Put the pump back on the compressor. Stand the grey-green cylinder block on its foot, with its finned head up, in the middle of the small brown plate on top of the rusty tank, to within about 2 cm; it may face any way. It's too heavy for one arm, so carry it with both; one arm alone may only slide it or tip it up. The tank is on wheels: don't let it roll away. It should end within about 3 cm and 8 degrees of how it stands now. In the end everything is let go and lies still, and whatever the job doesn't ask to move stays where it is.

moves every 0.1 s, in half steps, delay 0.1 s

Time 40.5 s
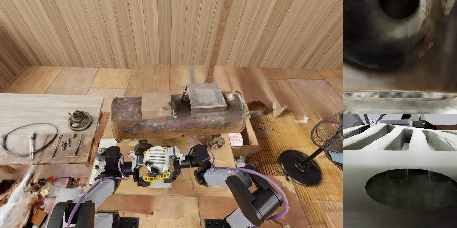C551 R489668321401499489489503599093 L491676321599507509509498400093

R500500502500500500460 L499506496
R500498498500498500460 L499506496
R500498498500498500460 L499506496
R500498498500498500460 L499506496
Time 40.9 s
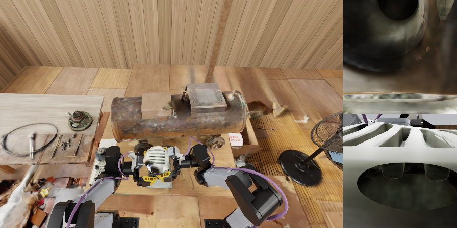C551 R489668321401500490490502599089 L491676321599507509509498400093

R515494508502504500490 L499506496
R528490518502512502490 L499506496
R548482532506522503490 L498506498
R570474549510532503490 L499506496
R589468564512540504490 L498506498
R601466563513548506490 L498506498
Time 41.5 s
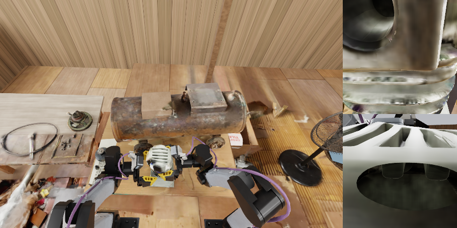C551 R494668324400500495495502600089 L491676321599507509509498400093

R602462551517552506490 L498508498
R584462533519544507490 L498506498
R585458529522544505490 L498508498
R587454531526544505490 L498508498
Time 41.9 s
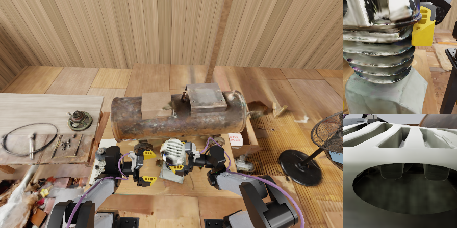C551 R507668331401501517517503599089 L491676321599507509509498400093

R581454529526542505490 L499508496
R588450535530544504490 L499508496
R590448536532544502490 L498508498
R583448533532538502490 L498506498
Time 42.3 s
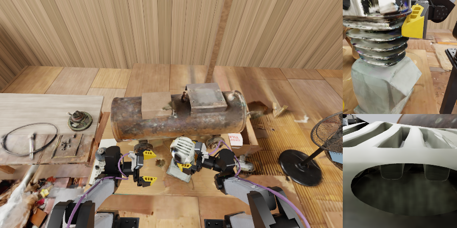C551 R518668334405501532532502595089 L491676321599507509509498400093

R588446533532540500490 L498506498
R592444534534538500490 L498506498
R579444526534534498490 L498506498
R560462504524516501490 L516508502498500504500
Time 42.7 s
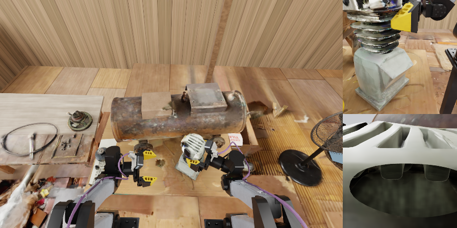C551 R529668339412501547547502588089 L491676321599507509509498400093

R537480481512498502490 L533508508499498508500
R528486471508490503490 L560510516501494508500
R524492471504488502490 L575512528503486508500
R520494472502490502490 L566514537503480506500
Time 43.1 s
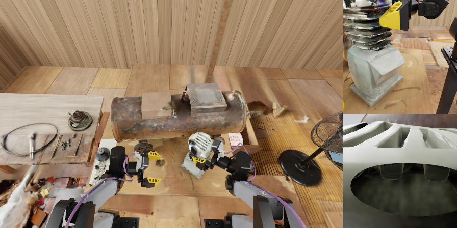C551 R536668340414501551551503586089 L498676320599509504504499400093

R511494477504492502490 L565510547504474501500
R507494481504494502490 L568506553507470495500
R504494482504494502490 L576506550505472491500
R504494482502494502490 L555498545507474491500
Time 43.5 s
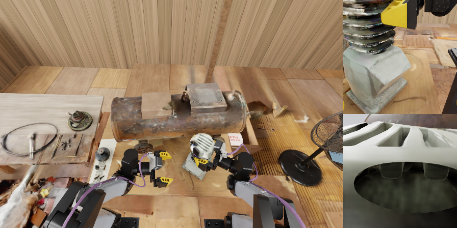C551 R537668339413500549549503587089 L511679321599512507507498400093

R504494482 L544486552507474489500
R504494482 L539478557510476487500
R504494482 L541482556508480487500
R504494482 L540482553508482487500
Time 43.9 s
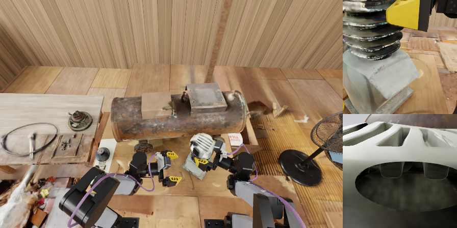C551 R537668339413500549549503587089 L518681324599510512512497401093

R504494482 L532480548507484489500
R504494482 L521480539507486491500
R502494484 L518482537507486491500
R500494488 L516486534505488493500
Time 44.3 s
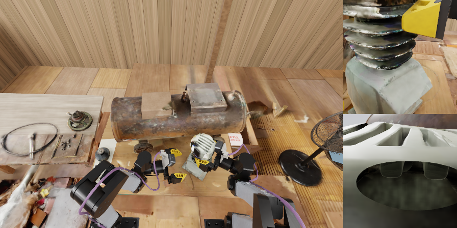C551 R538668338412500548548503587089 L523681327599507515515497401093

R497494490 L520490535503490492500
R497494492 L519488537503490492500
R497494492 L519488537503490492500
R497494492 L516490532503490492500
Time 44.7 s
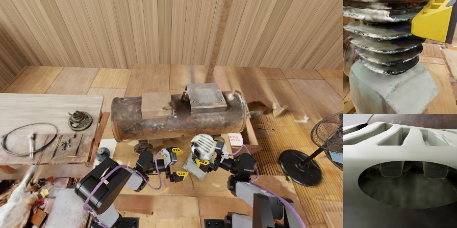C551 R538668338412499548548503588089 L525681329599505516516496401093

R497494492 L513490528505490495500
R497494492 L509490525505490495500
R497494492 L507490523507492495500
R497494494 L505490523507492495500
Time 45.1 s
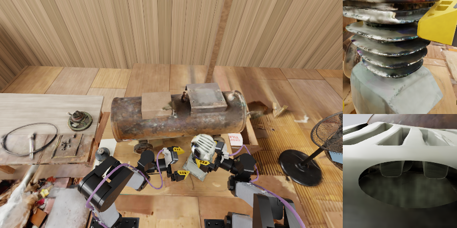C551 R539668338412499548548503588089 L526681330599505517517495402093

R495494495 L505490523504492497500
R495494495 L505490523504492497500
R495494495 L505492523504492497500
R495494495 L505492523504492497500
R497494496 L505492523504492497500
R497494496 L505492523504492497500
R495494495 L505492523504492497500
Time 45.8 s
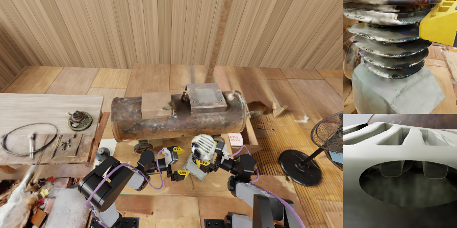C551 R539668338412499548548503587089 L526680330598504517517496402093

R496494498 L505494521504492497500
R496494498 L502496512502494498500
R496494498 L501498506
R494494497 L502496502
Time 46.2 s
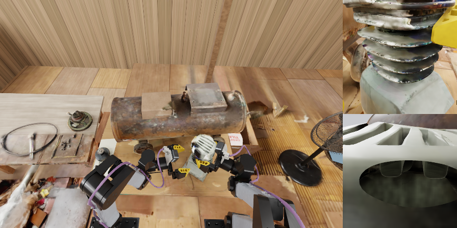C551 R539668338413499548548503587089 L526680333598503520520497402093

R494494497
R496494498
R496494498
R496494498
R496494498
R496494498 L508498501502500498500
R496494498 L516498502502500496500
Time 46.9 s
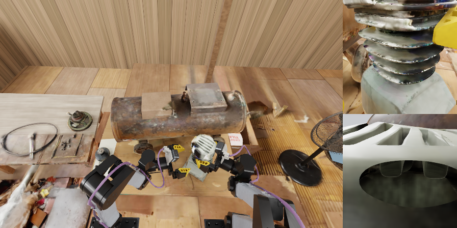C551 R539668338412499548548503587089 L527680333598503520520497402093

R496494498 L530498504503502492500
R496494498 L539502507501500492500
R496494498 L547502510501500490500
R496494498 L545498510501500490500
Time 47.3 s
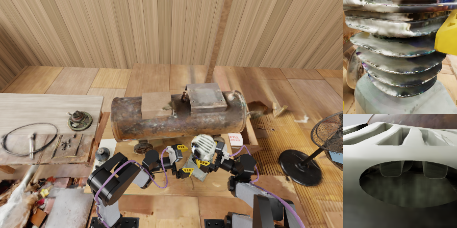C551 R539668337412499548548503588089 L532680333598500519519497402093

R496494498 L539496511503498490500
R498494500 L529496510503498492500
R498494500 L523498509
R498494500 L519500508
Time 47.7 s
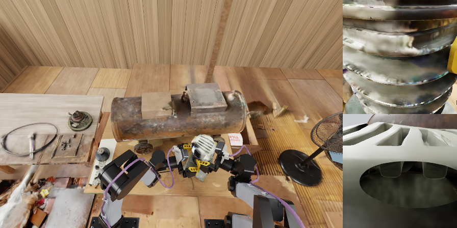C551 R539668337412499548548503588089 L539679334598496518518498402093

R498494500 L517504506
R500496500 L511506505
R500496500 L511510505
R498494500 L513512506
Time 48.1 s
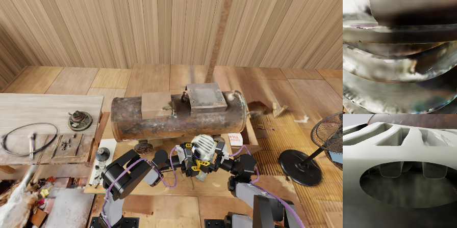C551 R539668337412499548548503588089 L542678335598494518518499402093

R498494500 L513512506
R498496500 L510514503
R498494500 L504516502496498503500
R498494500 L501516504496498503500
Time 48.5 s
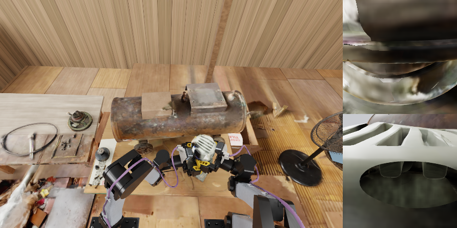C551 R539668337412499548548503588089 L543677335598493518518499402093

R498494500 L501516504496498503500
R498494500 L500516502
R498496500 L500516502
R498494500 L502516502
R500494500 L500516502
R500494500 L500516502
R500494500 L500516502
R498494500 L500516502
R498496500 L500516502
R498496500 L500514502
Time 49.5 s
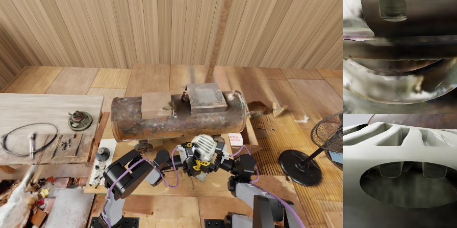C551 R539668337412499548548503588089 L543678335598493519519499402093

R500494500 L500510502
R500494500 L500506500
R500496500 L500506500
R498496500 L500506500
R498494500 L500506500
R500496500 L500506500
R500496500 L500506500
R500496500 L500506500
R498494500 L500506500
R498494500 L500506500
R500496500 L500506500
R500496500 L500506502498500502460
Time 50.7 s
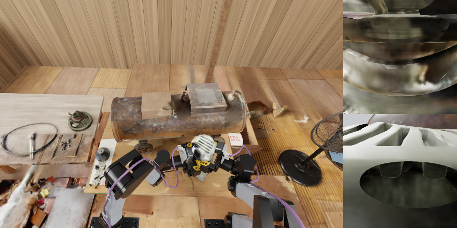C551 R539668337412499548548503588089 L544679335598494519519498402093

R500496500 L500506500498500502460
R498494500 L498506504498498502460
R500494500 L498506504498498502460
R500496500 L498506504498498502460
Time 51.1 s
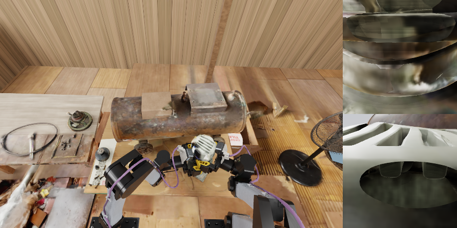C551 R539668337412499548548503588089 L544679335598494518518498402089

R500478500508500499490 L496488503502498496490
R498460498516500498490 L496470501509498493490
R497412496533500496490 L492420499521496480490
R497364496549500494490 L486372496532496470490
R490318487563498494490 L477326491546494459490
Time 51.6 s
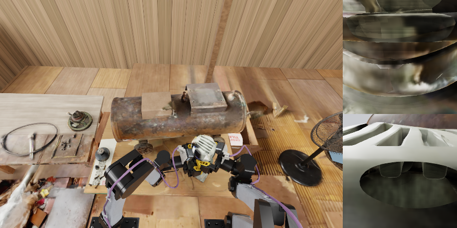C551 R539668337413501549549505587089 L544678334598493517517497402089

R487324490565496494490 L474332495547490460490
R489340495563494494490 L476348499545490463490
R483320488571494493490 L471328492552488456490
R487338490567496494490 L471344492547490460490
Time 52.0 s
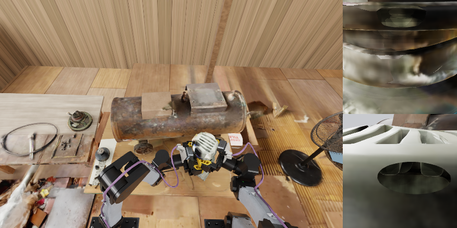C551 R538659335413499549549500587088 L544670333598488516517500401090

R487342490567498494490 L473350490547490460490
R489356493565498494490 L473364492545490463490
R480324485563498498490 L463330487550490458490
R480326485561498498490 L463334489550490458490
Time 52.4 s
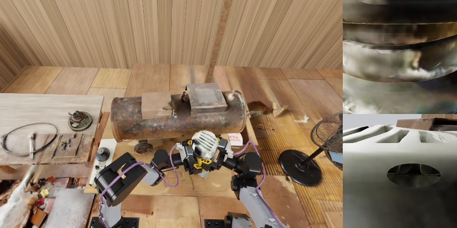C551 R538655335412497548548498588088 L543666333597484517518502402089

R482332486561498498490 L463338487549490460490
R486352486559500497490 L470356486547490464490
R478326481556500503490 L460330481551490460490
R480330483554502503490 L462334481549490460490
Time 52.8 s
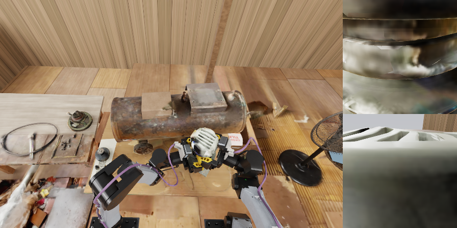C551 R536649334411496546546495588088 L542660333596480517519504402089

R480332481556502503490 L462336481551488460490
R486348482554502503490 L466352484551490462490
R475320479549502512490 L452324480542488471490
R475324479549502512490 L454328480542488471490
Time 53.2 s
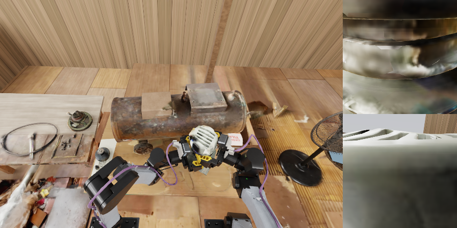C551 R534644334411495545546493589088 L541655333596478518519505402089

R477328477551502511490 L456334478544488471490
R487350476551504509490 L466354480546490468490
R477326475546504516490 L456328478538490475490
R477328475544504516490 L456332478538490475490
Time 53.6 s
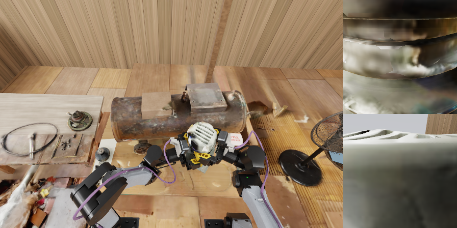C551 R532638333410493544544493589088 L538649332596479519521505402089

R479330473549504514490 L460334479542490473490
R489348472553506511490 L470350480546492470490
R476318471548506518490 L456322478540492475490
R475320473548506518490 L456324478540492475490
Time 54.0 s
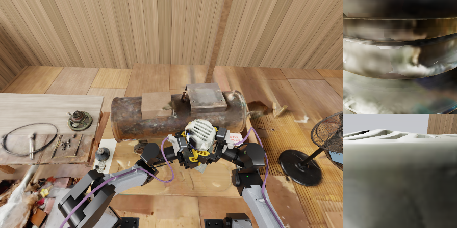C551 R529633333410492543544497590088 L535644332596482521521503402089

R478322471552506517490 L458326479542492473490
R490340468557506513490 L473344478546492470490
R498360471553508513490 L478362479544494469490
R476318467552506521490 L457322476538492475490
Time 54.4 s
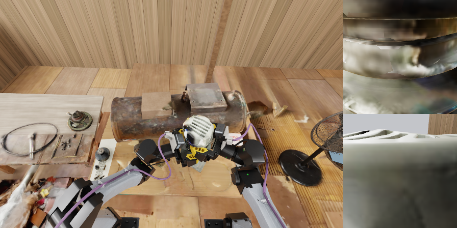C551 R527628333410491543543499590088 L532639332596484521522502402089

R476316465552506521490 L457320476540492475490
R478318465556506519490 L459324475544492473490
R490336464558506518490 L471340476546490472490
R496356467557506515490 L478360479544492471490
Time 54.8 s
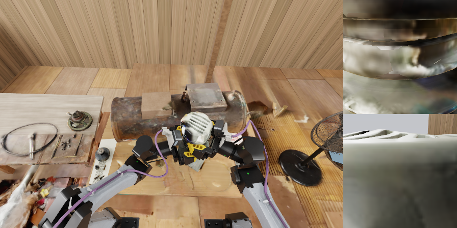C551 R524623333410490543543502590088 L530634331597486522522500402089

R496360467555506515490 L478362479542492469490
R496360467557506515490 L478362479544492469490
R496358467557506515490 L478362479544492469490
R496358465559506514490 L478362479546492470490
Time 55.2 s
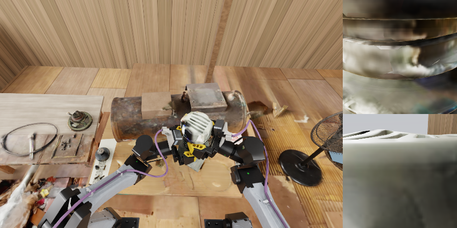C551 R524623333411490544543503590088 L530634331597487522522499402089

R496358465559506514490 L478360479546492470490
R496358465559506514490 L478360479546492470490
R496358465559506514490 L478360479546492470490
R496358465559506514490 L478360479546492470490
R496358465559506514490 L478360479546492470490
R500500500500500500490 L500500500500500500490
hold
R500494500 L500494500
R495466493516498502490 L494466497517498492490
R492430487532496504490 L490434499532494484490
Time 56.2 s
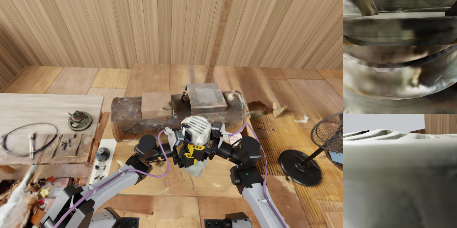C551 R526633335412499547546516587088 L531644331598497520519485403090

R490412485540496505490 L488416498541492481490
R490410485542496505490 L488414498543492479490
R490410485542496505490 L488414498543492479490
R490368468548496506490 L478372485549492476490
R492326453555496509490 L467330472554492473490
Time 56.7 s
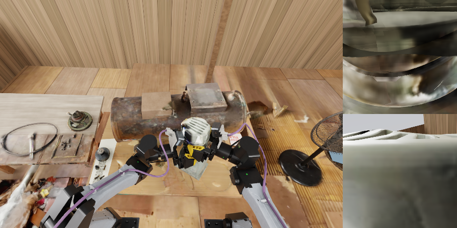C551 R526634335412500547546518587088 L531645331598499520519482403089

R492326453555496509490 L467330472554492471490
R494324455559496510490 L471330476558492469490
R497336457559498510490 L474340481560494469490
R499346462557498509490 L476350483558494469490
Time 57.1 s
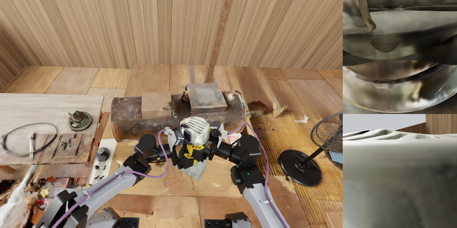C551 R525632334411501546545519587088 L530643330598501521520481404089

R499346462557498509490 L476352483558494469490
R499346462557498509490 L476352483558494469490
R499348462559498510490 L476352483558494469490
R499348462559498510490 L476352483558494469490
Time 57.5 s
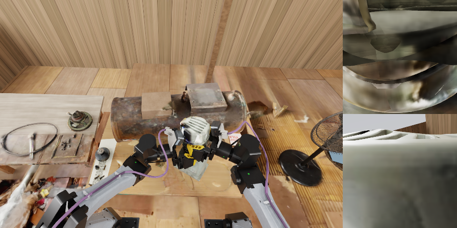C551 R525632334411502546545520587088 L530643330598501521520480404089

R499348462559498510490 L476352483558494469490
R499348462559498510490 L476352483558494469490
R499348462559498510490 L476352483558494469490
R499348462559498510490 L476352483558494469490
R499352464557498511490 L476358483558494471490
R500500500500500500490 L500500500500500500490
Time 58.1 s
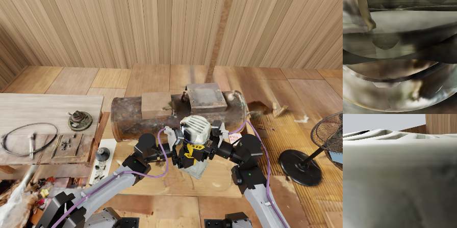C551 R524628333411500546545515588088 L530639329598498521520485403089

R500500500500500500490 L500500500500500500490
R499516506 L499514504494500501490
R499506506 L499506506
R499498504 L499498506504498497490
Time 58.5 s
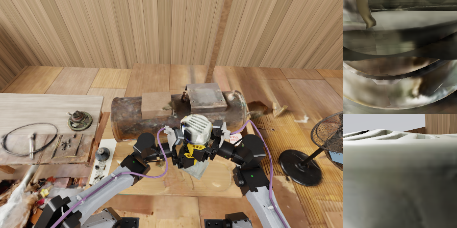C551 R525626332411500546546516588088 L530637328598499520519485403089

R499494504508498501490 L499494506508498497490
R499494504508498501490 L499494508509498495490
R499492504510498501490 L499494508509498495490
R499482504510498503490 L499482506509498495490
R498470504511498505490 L499470506511498495490
R498450502513500508490 L497452506511498493490
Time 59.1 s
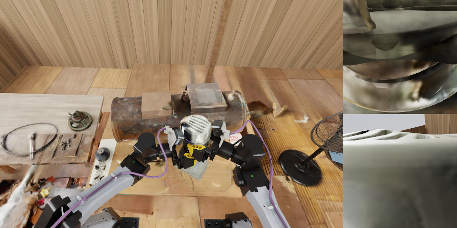C551 R525627332411501546546517587088 L530638328598500520519483403089

R498430502515500510490 L495432505511496491490
R494404499523500513490 L493406505515496490490
R492378499528500516490 L491382505520496486490
R486358498534502518490 L487360504522496483490
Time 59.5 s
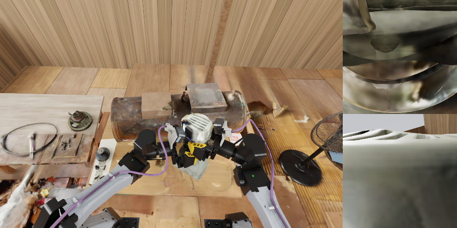C551 R525623332412499547546520586088 L530634328598504519519482404089

R480344497536502521490 L481348506523494479490
R474338501538502521490 L475342505523494477490
R469338502538504521490 L473340507521494475490
R465344506538504519490 L468344510521496476490
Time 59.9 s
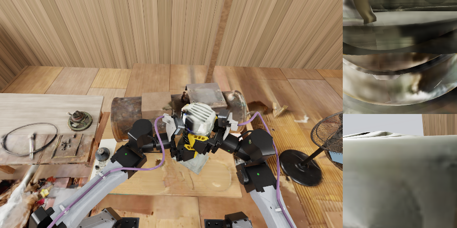C551 R523607332413490548546516587088 L528619328598501519519488402089

R461350509538506519490 L464348512521498478490
R451358518534506514490 L457356519521498480490
R446366525535508513490 L452362526519500480490
R440380541531510508490 L447376540516504482490
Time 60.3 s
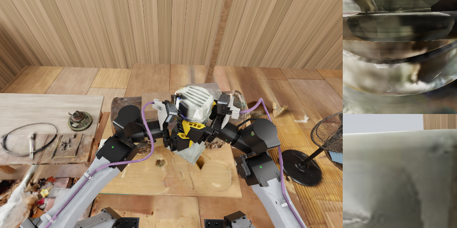C551 R517589332414481547546510588088 L521601329598497520520495402089

R437394554527512508490 L445388551512506483490
R435416566524512505490 L444410561508506483490
R434434574522512505490 L443426567506506485490
R448452562520510505490 L459444555504506486490
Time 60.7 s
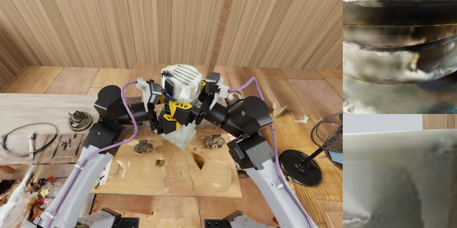C551 R507577339415479548547508588088 L511589336598494518518498402089

R451460564522510505490 L460450559506504487490
R449462568524510505490 L458452563508504487490
R454460559526508505490 L463450556508502487490
R449466566528506506490 L458454563510500487490
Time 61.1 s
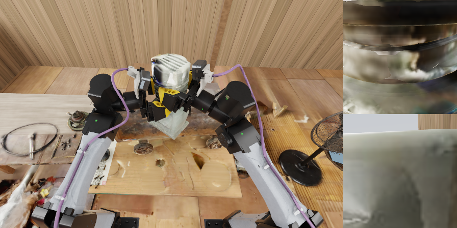C551 R500575349416481551550509586088 L505587346599493515515496401089

R451470568526504505490 L459458567510498487490
R456468559528504506490 L463458556510498487490
R454474563525502507490 L462462562507496489490
R455478569525502507490 L461466566507496489490
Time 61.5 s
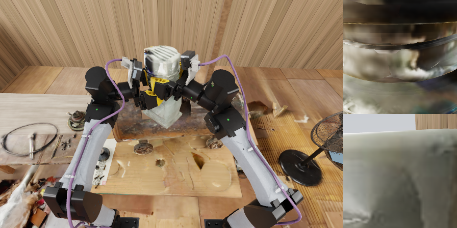C551 R495576359417481552552508585088 L499588356599492513513496401089

R460474557527500508490 L467462556509494489490
R459480565525500507490 L466470562507494489490
R461486570523500507490 L467474566505494489490
R466482560523500507490 L475472557505492489490
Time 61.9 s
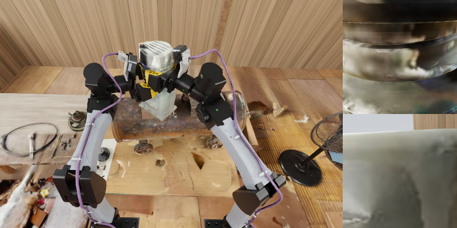C551 R489576369417481553552508585088 L494588366599492512512497401089

R472490559521498507490 L479478556503492490490
R479492554522498505490 L481480552504492488490
R483488552522500505490 L485476551504492488490
R487488537522498505490 L489476537504492488490
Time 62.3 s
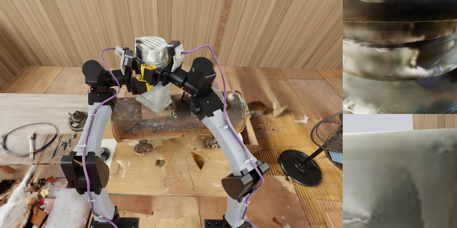C551 R485578378417480553552507585088 L490590375599492512512498401089

R490490531520498505490 L492478529502492488490
R492490527520498505490 L495476526502492488490
R492488529520498505490 L494476528502492488490
R492490529520498505490 L494478528502490488490
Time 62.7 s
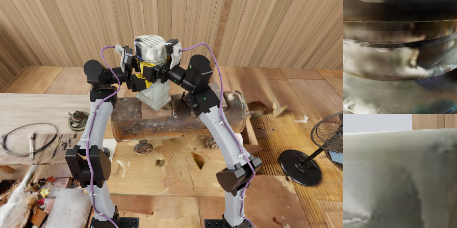C551 R484579382418480553553507585088 L489591379599492512512498401089

R493490525520498505490 L495478524502490488490
R495492526520498505490 L495478524502492488490
R497490526519500507490 L497478524502492488490
R497492526519500507490 L497478526502492488490
